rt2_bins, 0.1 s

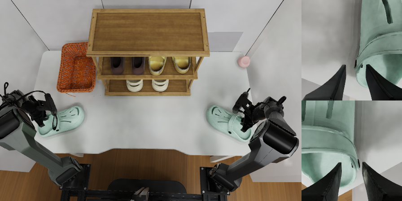R 265 -469 52, -2 2 -100, 81 -59 -3, 31. L 262 516 57, 0 2 -100, -86 -52 0, 33. Camera -25 -31 1021, 37 2 -93, 4 -100 -1

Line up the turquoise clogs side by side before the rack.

0 128 128 127 128 128 128 172 128 128 127 128 128 128 167
